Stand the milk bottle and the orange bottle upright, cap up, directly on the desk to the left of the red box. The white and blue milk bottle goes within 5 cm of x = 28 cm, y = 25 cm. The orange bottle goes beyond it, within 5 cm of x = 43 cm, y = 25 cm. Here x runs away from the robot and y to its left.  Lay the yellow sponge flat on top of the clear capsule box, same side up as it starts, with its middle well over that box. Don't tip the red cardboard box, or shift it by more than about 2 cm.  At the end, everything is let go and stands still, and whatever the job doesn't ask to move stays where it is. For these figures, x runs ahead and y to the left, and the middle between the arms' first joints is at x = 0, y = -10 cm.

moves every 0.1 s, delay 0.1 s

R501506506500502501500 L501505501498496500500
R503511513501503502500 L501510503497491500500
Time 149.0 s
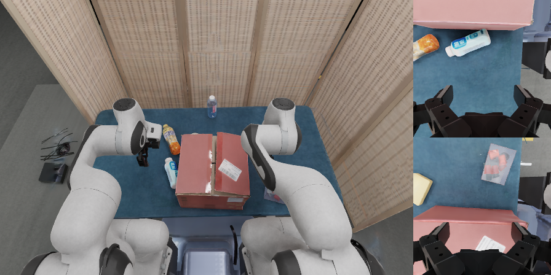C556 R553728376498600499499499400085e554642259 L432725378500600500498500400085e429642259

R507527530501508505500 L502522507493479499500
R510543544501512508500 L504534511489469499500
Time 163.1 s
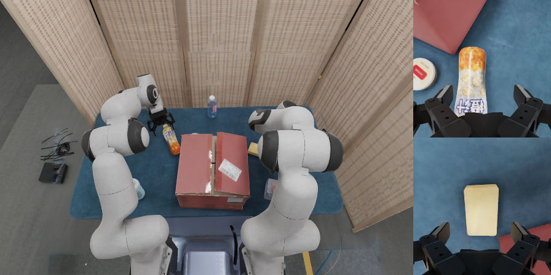C556 R570779425484599507460500408085e558643334 L437777444519589459408502461085e421668362

L506498520504499503500
L502497512503498502500
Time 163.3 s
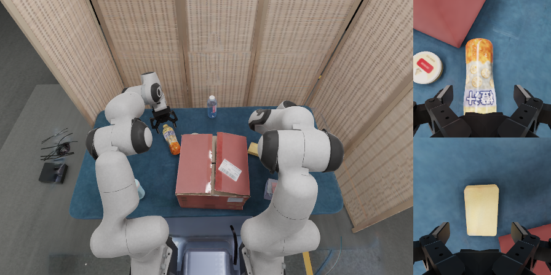C556 R570779425484599507461500408085e558643334 L439777448517591461407501462085e422670363

L500496507502497502500
L500495504501497502500
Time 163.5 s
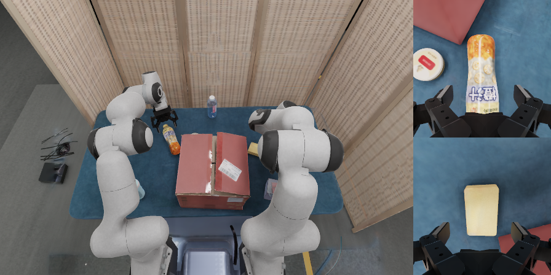C556 R570779425484599507461500408085e558643334 L439777449517591462407501462085e422671364

L501495503501497502500
L501495503501497502500
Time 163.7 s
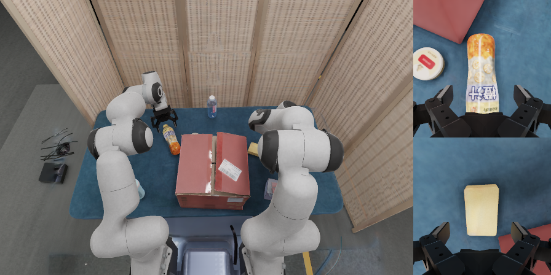C556 R570779425484599507461500408085e558643334 L439777449517591462408501462085e422671364

L501496503
L502496501
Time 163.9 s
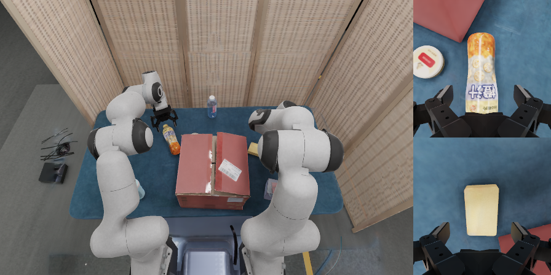C556 R570779425484599507461500408085e558643334 L439777449516591463408500461085e422671364

L501497500
L500498499
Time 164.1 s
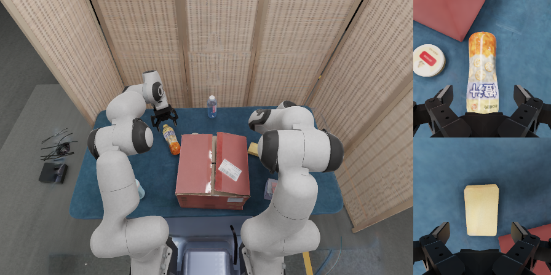C556 R570779425484599507461500408085e558643334 L439777450516591463408500460085e422671364

L499498499
L499498498
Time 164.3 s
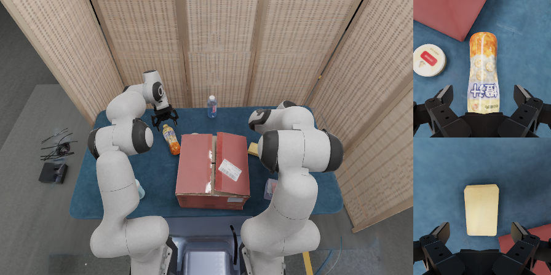C556 R570779425484599507461500408085e558643334 L439777450516592463408500460085e422671364

L499499498
L500499498
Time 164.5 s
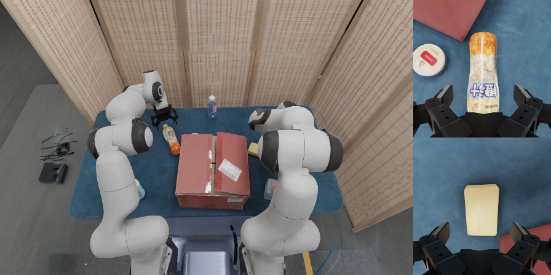C556 R570779425484599507461500408085e558643334 L439776450516591463409500460085e422671364

L500499498
L500499498
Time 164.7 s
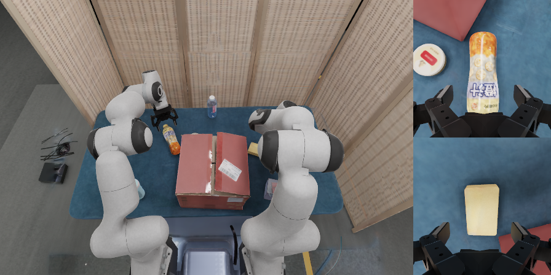C556 R569779425484598506461500408085e558643333 L439776450516592463409500460085e422671363

L500499498
L500500498
L500500498
L500500498
L500500498
R499507500 L501508495
R497514500 L503515492
R495532501 L506533486
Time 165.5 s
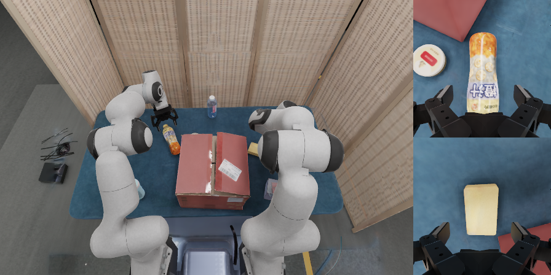C556 R569779425483598507460500408085e558643334 L439777449516591463409500460085e422671363

R493550502 L509547481
R494560504 L509552479
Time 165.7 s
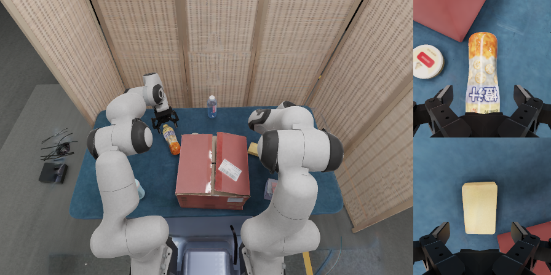C556 R567782425482598507461499408085e558644336 L440783447516591463409500460085e422671363

R496564505 L509553479
R499552506 L507541486
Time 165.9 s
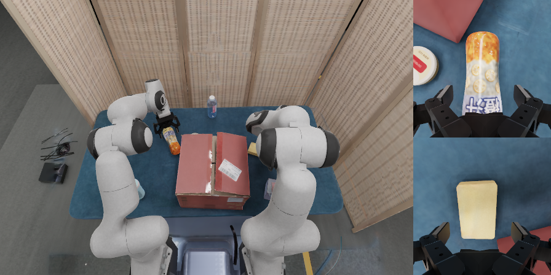C556 R566790424482598506461499408085e557647340 L441790443516591463409500460085e422671364

R502539509 L505530493
R504523511 L503517500
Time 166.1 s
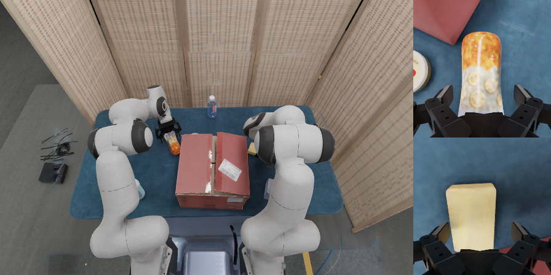C556 R565797423483598505461498408085e558650344 L442795440516591462409500460085e422672364

R504513512 L502509504
R504508511 L501505506
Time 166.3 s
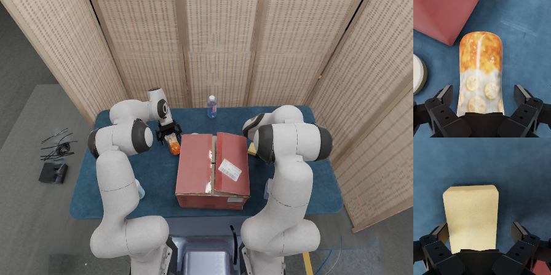C556 R565798424483598505461498408085e558651346 L443797439517591462409500460085e422672364

R504507509 L501505506
R503508508 L501505506
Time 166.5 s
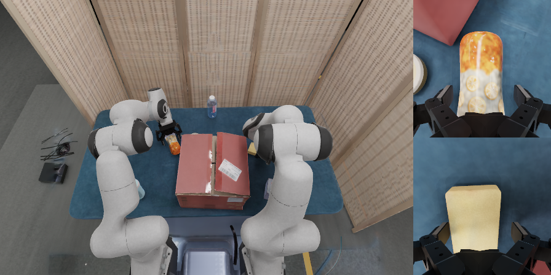C556 R565798424483598505461498408085e558651346 L443797439517591462409500460085e422672364

R503508507 L501505506
R503509507501499498460 L501505505500501500460
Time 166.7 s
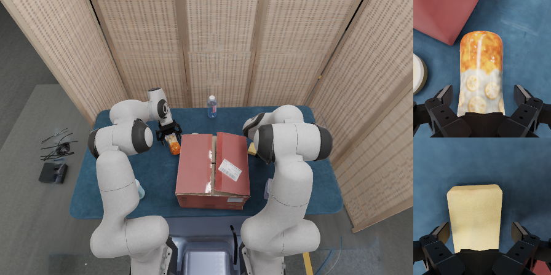C556 R565798425483598506461499408085e558651346 L443797440516591463408500460085e422672364

R502509505501499499460 L501506504500501500460
R502507503501499499460 L500505504500500500460
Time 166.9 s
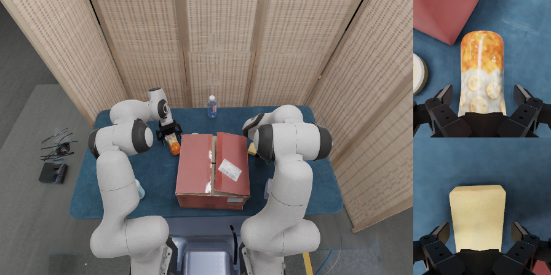C556 R566799426484598506461500408070e558652347 L443797440516591463408500460070e422672364

R501504502500500500460 L499504504500500500460
R500501500500500500460 L498502504500500500460
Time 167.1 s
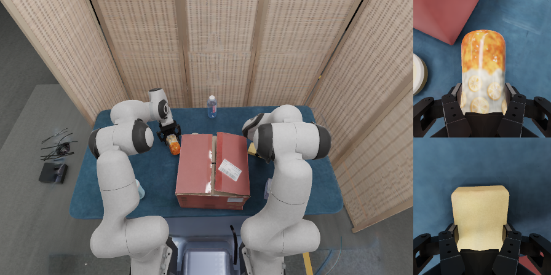C556 R566800426484599507461500408053e558653348 L443797440516591463408500460056e422673365

R500500500500500500460 L498503503500500500460
R500500500500500500460 L499503502500500500460
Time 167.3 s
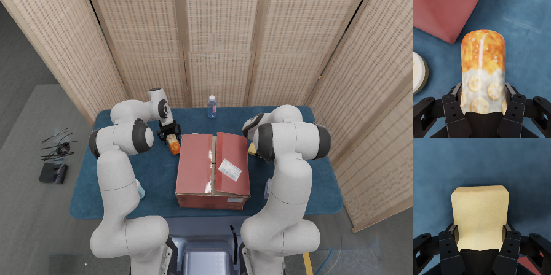C556 R566800426484598507461500408053e558653348 L443797441516592463408500460055e422673365

L499502500
L499502500
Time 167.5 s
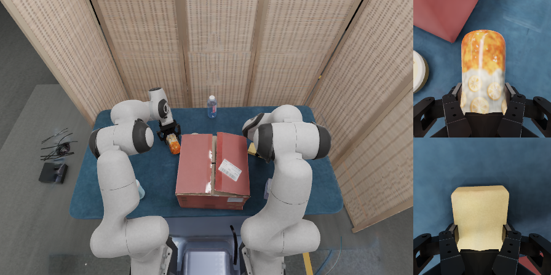C556 R566800426484598507461500408053e558653348 L443797441516592463408500460055e422673365

L499502499
L499502499
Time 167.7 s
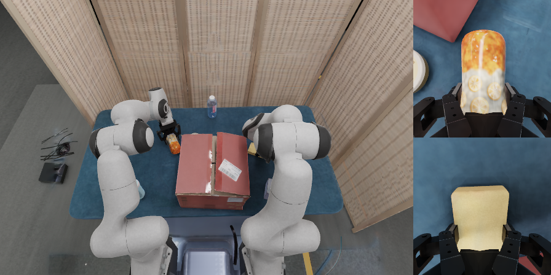C556 R566800426484598507461500408053e558653348 L443797441516592463408500460055e422673365

L499502499
L499502499
L499502499
L499502499
L499502499
R502491498500499500490 L499493499500498502490
R504481497500497500490 L498485499500496504490
R509457492500493500490 L495463498500489512490
R515433485499488500490 L491441496501483518490
